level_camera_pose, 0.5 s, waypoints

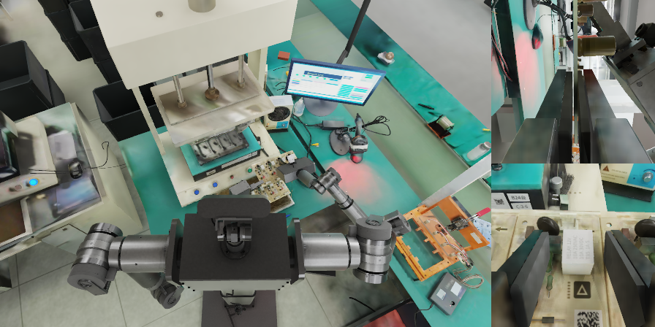R 198 1199 677, -32 58 75, 92 0 40, 27. L 84 1217 564, 86 3 52, 3 -100 1, 2. Camera 1401, 1 88 48, 100 -1 0
R550800419468558575592500540027 L521804391586503552503400501002

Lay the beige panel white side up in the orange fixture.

R551796414468558575592499539026 L521804391585502552502400500000
